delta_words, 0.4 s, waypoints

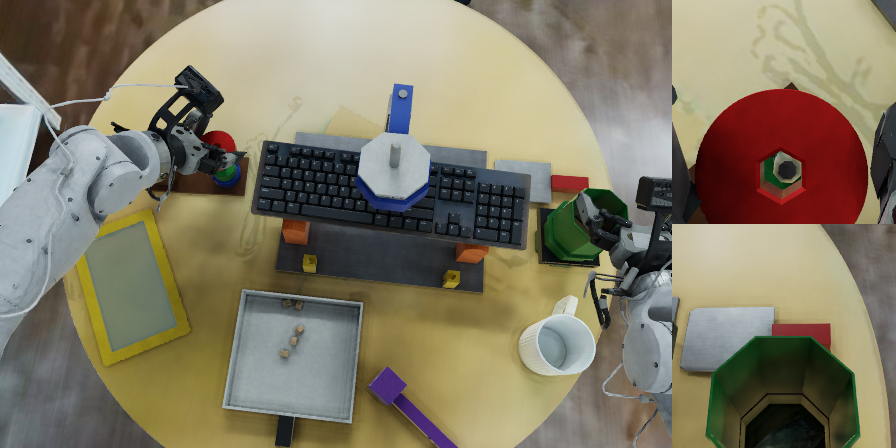R 398 695 269, 8 37 93, 100 0 -8, 114. L -190 807 413, 49 69 53, 73 1 -68, 72. Camera 918, 0 95 31, 100 0 0

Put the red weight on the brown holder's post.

R tipaway 0 open 1 L left 3 down 7 near 2 tipaway 0 close 41
